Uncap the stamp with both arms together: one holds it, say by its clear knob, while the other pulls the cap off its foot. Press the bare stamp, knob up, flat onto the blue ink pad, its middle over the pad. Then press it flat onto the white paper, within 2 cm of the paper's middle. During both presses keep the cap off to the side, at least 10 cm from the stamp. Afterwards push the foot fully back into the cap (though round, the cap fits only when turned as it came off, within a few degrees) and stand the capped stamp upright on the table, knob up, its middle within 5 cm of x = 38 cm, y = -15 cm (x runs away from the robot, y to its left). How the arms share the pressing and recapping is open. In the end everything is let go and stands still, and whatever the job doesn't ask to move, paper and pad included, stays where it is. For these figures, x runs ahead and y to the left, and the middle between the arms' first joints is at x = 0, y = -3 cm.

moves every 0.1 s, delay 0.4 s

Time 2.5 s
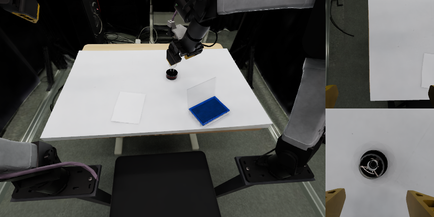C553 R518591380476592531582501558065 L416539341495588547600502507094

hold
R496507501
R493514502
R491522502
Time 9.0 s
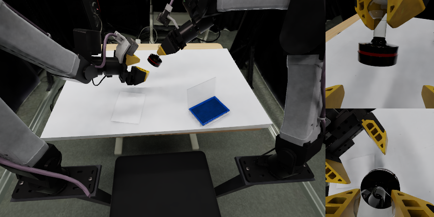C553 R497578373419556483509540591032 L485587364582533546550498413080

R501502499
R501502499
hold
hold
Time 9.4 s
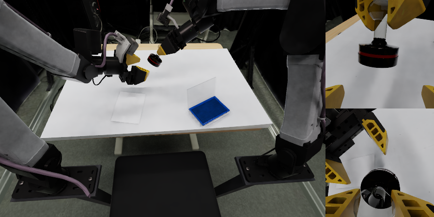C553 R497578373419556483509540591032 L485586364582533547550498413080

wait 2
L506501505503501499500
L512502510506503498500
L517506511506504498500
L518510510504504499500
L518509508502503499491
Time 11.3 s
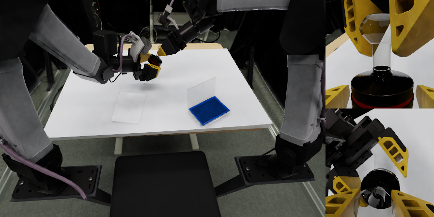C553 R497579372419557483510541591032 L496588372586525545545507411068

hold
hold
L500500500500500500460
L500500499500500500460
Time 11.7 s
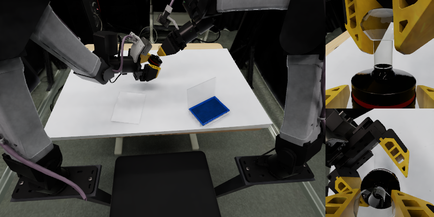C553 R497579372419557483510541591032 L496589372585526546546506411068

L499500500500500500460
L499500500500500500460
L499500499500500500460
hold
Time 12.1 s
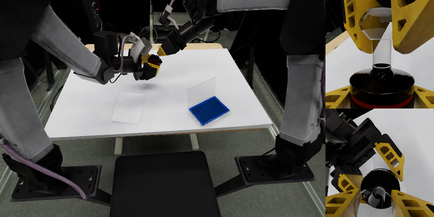C553 R497579373419557483510540591032 L496589372585526546546506411052

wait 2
L496507498
L492513497
L490520494
R499499498 L487527492
R505490498 L477525499496500502490
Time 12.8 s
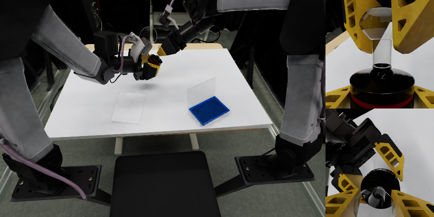C553 R497579373419557483510540591032 L496589372585526546546506411052

R512480499 L468522506496500502490
R526476487500503497490 L460510517
R534468480506506497490 L458499523
R545470463508509493490 L470493519502503500490
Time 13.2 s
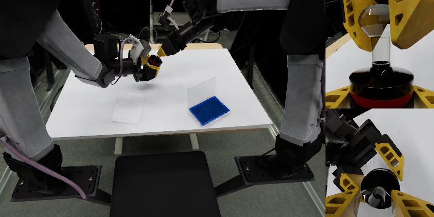C553 R498579373420558484510540591032 L495592371586523544544507411052

R551480454508512490490 L479492512504505500490
R554492452506514487490 L490496503503505500490
R555499453504515485490 L496500499502505500490
R551505460504518482490 L499501498501504500490
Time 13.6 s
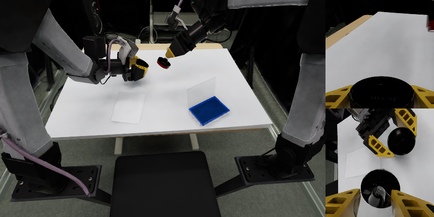C553 R509575363423562485518544588032 L481594379583527548549503413052

R547508466504521480490 L499501498501503500490
R540513475504525476490 L498501499
R536517480503528473490 L498501499
R531526487502525476490
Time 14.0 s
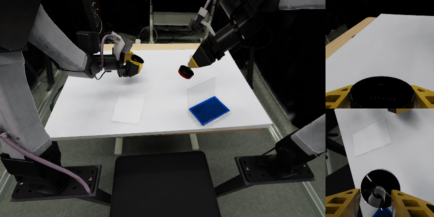C553 R524572346429570496532538587032 L479593380585526547547505412052

R530533494503523480490
R526542500502516486490
R519544504503510492490
R514536504503505495490
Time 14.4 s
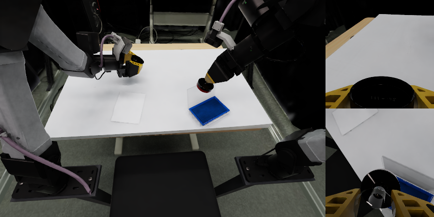C553 R537576334450586512559524577032 L479594380585526545545505411052

R511526503502503497490
R507511506503502498490
R504503506503501498490
R502500506504500499490
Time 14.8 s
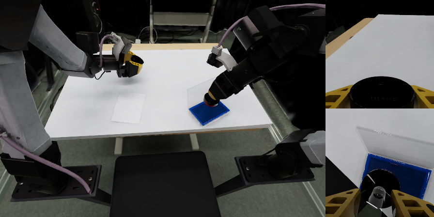C553 R544590332461590517570517570032 L479594380586525545545506411052

R502500507504500499490
R502500506503500499490
R502499506503501498490
R502499505503500498490
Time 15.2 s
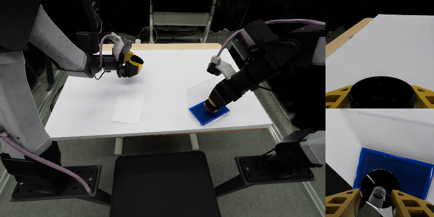C553 R545593331461591517571517569032 L479594380586525545545506411052

R501499504
R500499502
hold
hold
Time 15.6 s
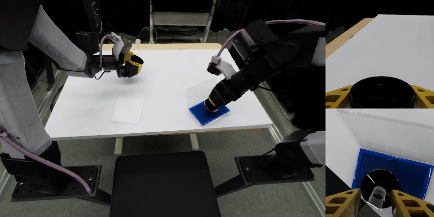C553 R545594332462591518571516568032 L479594380586525545545506411052

hold
R499507501
R499515501499500500490
R501522497497500498490
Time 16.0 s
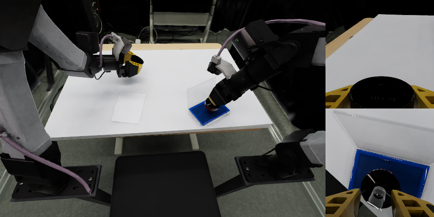C553 R546594333463591520572514568032 L479594380586525545545506411052

R503527495495500497490
R503524495495500498490
R503521495496500498490
R502518495497500498490
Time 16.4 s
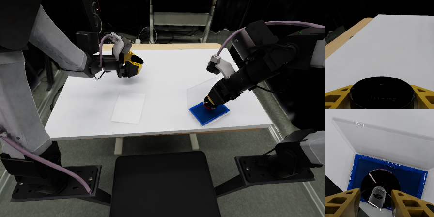C553 R545595334462590522571513569032 L479594380586525545545506411052

R501517496497500499490
R502518496496500498490
R502518495496500498490
R502514495496500499490
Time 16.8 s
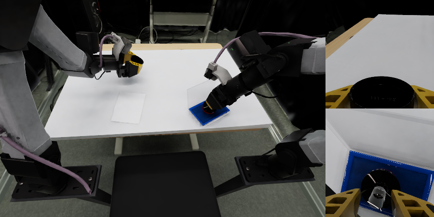C553 R545601334463590521571513569032 L479594380586525545545506411052

R503513494496500498490
R503513493496500498490
R503513493496500498490
R504513493495500498490
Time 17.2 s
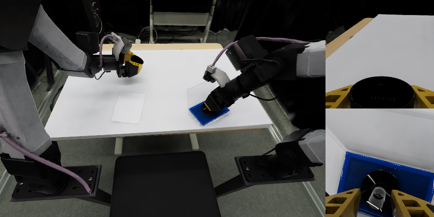C553 R545603334462590522571513569032 L479594380586525545545506411052

R504513493495500497490
R504512492495500497490
R504512492495500497490
R504512493495500497490
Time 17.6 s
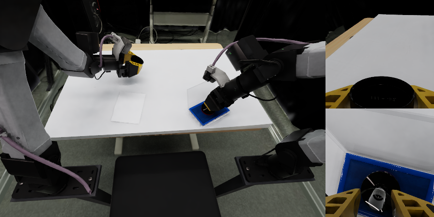C553 R544603335462590522571513569032 L479594380586525545545506411052

R505512493495500497490
R504512493495500497490
R504512492495500497490
R504512492495500497490
R504501493495500497490
R505490493495501497490
R499471492496499498490
R491454495
R466443495504493502490
R446442489505487503490
R431458486502485502490
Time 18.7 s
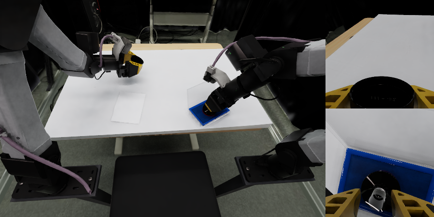C553 R547602331466593515572515568032 L479594380586525545545506411052

R426473490500487501490
R424492501499490501490
R423502509500493502490
R421509516501494503490
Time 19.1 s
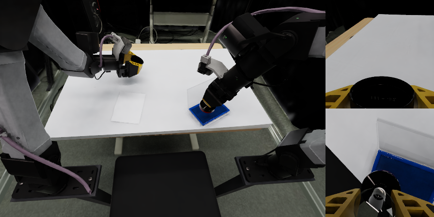C553 R535588327464592513562513578032 L479594380586525545545506411052

R420510516501493503490
R421510516501492503490
R420510516502492504490
R427508514502492504490
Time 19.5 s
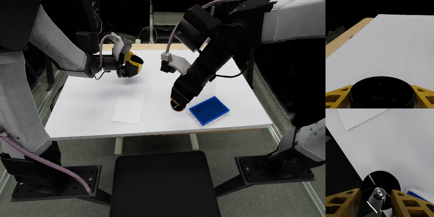C553 R510588327463593506549514586032 L479594380586525545545506411052

R435507511501492504490
R454502509501493503490
R468501507500495503490
R481498502499496502490
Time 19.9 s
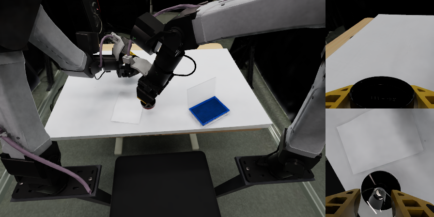C553 R485594333461592504542514590032 L479594380586525545545506411052

R488496499499497502490
R492496497499498502490
R492496497499498502490
R492496497
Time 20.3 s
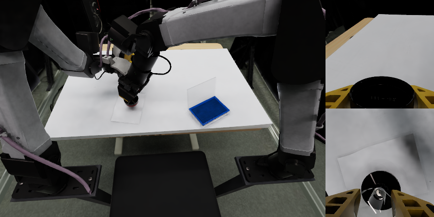C553 R472597338459591504537513592032 L479594380586525545545506411052

R492496497
R494497497
R496500497
R498501497
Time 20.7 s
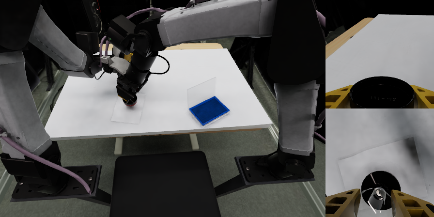C553 R471597338459591504536512592032 L479594380586525545545506411052

R499501497
hold
hold
hold
